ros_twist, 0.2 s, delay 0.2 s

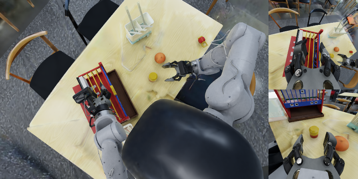R 228 -320 69, 68 72 -16, 73 -68 0, 73. L 419 -32 284, 73 -46 -50, -37 -89 28, 40. Camera 196 -3 1179, 10 -13 -99, -80 -60 0

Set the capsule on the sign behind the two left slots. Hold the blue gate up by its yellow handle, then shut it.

right_twist: {linear: {x: 0.000, y: 0.000, z: 0.000}, angular: {x: 0.00, y: 0.00, z: 0.00}}
right_gripper: {position: 0.074}
left_twist: {linear: {x: -0.046, y: -0.031, z: -0.020}, angular: {x: 0.24, y: -0.02, z: -0.11}}
left_gripper: {position: 0.041}
